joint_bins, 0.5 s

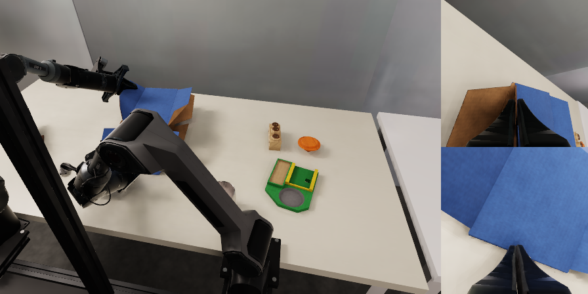R joints 82 129 -70 -72 56 104, 241 72 12, 81 -2 -58, 29 -85 44, 0. L joints 9 125 -82 -95 34 53, 557 191 107, 70 -54 -47, 5 -62 78, 3. Camera -316 -294 630, 75 15 -64, 20 -98 1

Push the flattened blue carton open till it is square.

128 128 128 128 128 128 0 119 96 144 157 114 97 0
